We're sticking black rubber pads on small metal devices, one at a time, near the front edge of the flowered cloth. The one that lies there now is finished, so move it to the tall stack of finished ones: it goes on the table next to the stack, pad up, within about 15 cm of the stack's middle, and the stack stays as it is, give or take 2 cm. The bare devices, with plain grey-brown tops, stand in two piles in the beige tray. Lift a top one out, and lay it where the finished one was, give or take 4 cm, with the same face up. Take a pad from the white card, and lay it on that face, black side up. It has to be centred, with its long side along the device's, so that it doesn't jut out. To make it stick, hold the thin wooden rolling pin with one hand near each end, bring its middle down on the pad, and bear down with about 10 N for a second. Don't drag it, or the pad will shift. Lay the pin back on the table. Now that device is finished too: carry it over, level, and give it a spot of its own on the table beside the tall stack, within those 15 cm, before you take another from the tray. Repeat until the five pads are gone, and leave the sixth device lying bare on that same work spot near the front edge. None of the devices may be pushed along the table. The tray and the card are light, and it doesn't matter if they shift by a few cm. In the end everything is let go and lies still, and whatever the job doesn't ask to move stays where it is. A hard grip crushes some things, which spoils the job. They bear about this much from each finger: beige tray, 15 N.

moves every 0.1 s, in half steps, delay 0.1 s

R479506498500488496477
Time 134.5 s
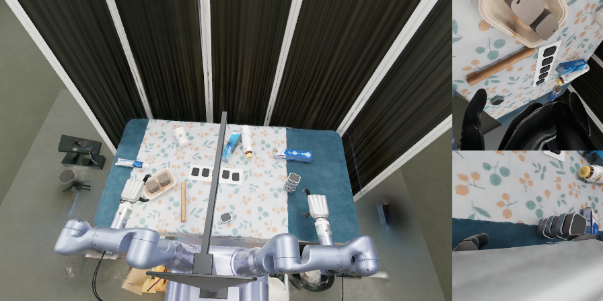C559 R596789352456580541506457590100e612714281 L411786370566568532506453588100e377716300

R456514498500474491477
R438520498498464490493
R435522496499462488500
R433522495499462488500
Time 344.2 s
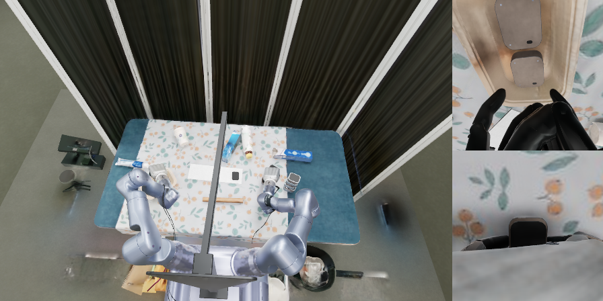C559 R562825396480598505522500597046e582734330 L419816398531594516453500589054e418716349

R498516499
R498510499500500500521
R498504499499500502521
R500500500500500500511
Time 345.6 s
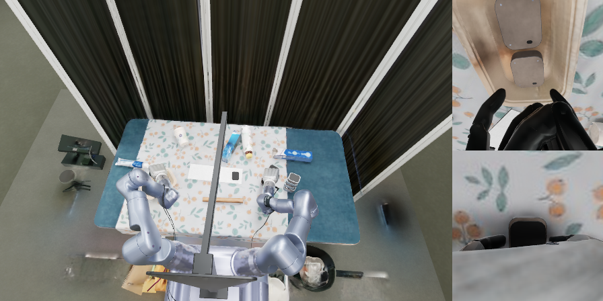C559 R561828396480598504522500598056e581735329 L419816398531594516454500589054e419717349

R504474502 L498516499492492512500
R503470504 L498530499486486524500
R503472504 L508536497487486521500
R503476504 L504532496491490513500
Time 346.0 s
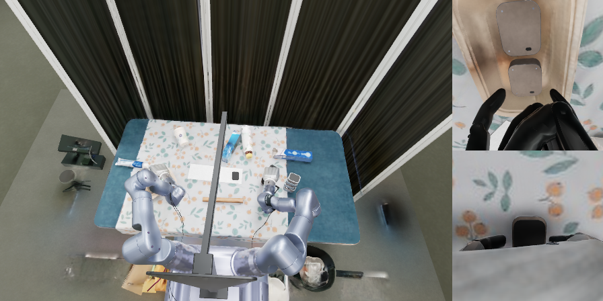C559 R561823396479598504522500598056e583732330 L418819398519598511449500586054e425720350

R501480503 L502524496493492510500
R501484503 L502520496494494508500
R502484501 L504516497
R504484502 L504516497
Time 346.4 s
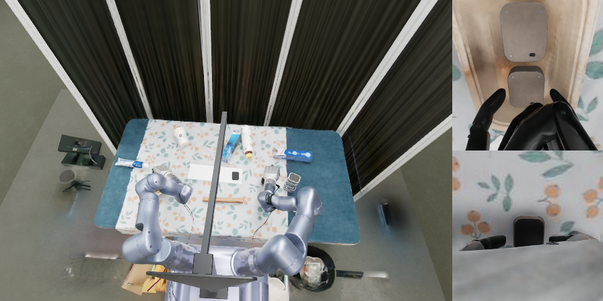C559 R561820396479598504522500598056e584730330 L418824398511599508444500583054e432726350

R503482504 L501514498
R503482504 L500516496
R503484504 L497512496
R501492503 L499508497500500500494
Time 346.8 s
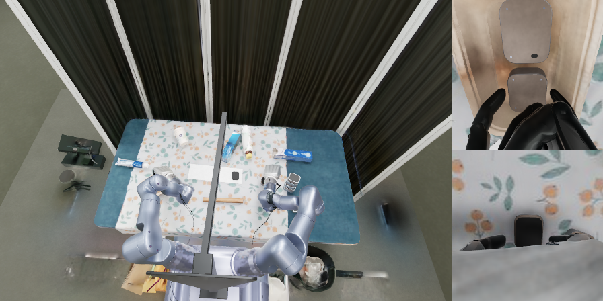C559 R561817396479598504522500598056e584728331 L419826398511599508444500583054e433728349

R501496503 L499506497500500500494
L499504497498500499488
L497504496498500499488
L497502496500500500488
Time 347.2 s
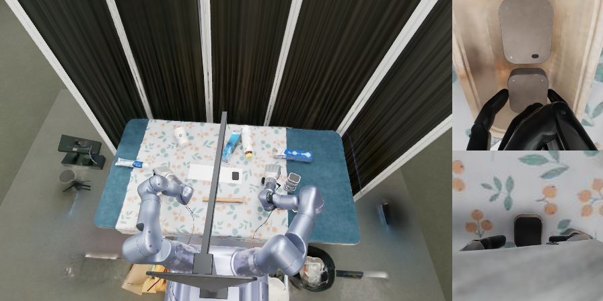C559 R561817396479598504522500597056e585727331 L419827398511599508444500583046e434729349

L497502496500500500488
L497502496500500500494
L498502499500500500494
L498502499500500500494
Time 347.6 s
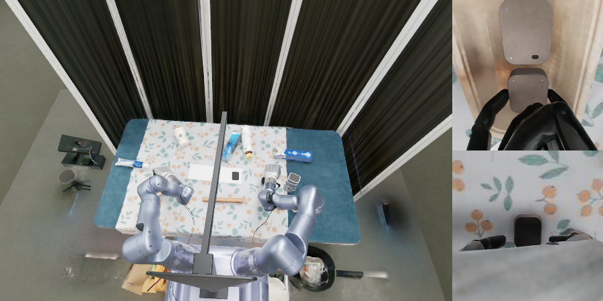C559 R561817396480598505522500597056e584727331 L419827398512599508444500583046e433729349

L499502497498500499504
hold
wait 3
R490502484502498514500 L501490498500500500490
R478506469502494528500 L501478498
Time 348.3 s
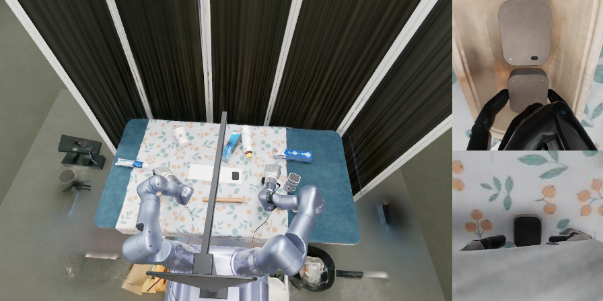C559 R561816396478597505522500598056e586727330 L419827397512599507445500583046e433728349

R477510457501490534500 L504458502502502501490
R475510456502488537500 L507442508504506502490
R481510453500490536483 L520444501504520502490
R480510452500490536483 L532448494503532499490
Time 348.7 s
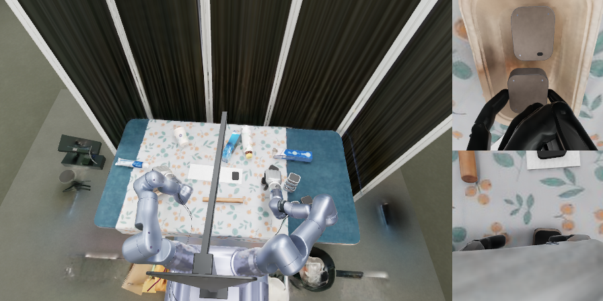C559 R556818388454589505516503599055e596728319 L420820395512599506447501585046e431722351

R484508452502488537493 L538462488502540501490
R489510450503488535500 L538472490504542502490
R497512447502488532500 L540484487504542502490
R494512445501488534500 L539488488504540500490
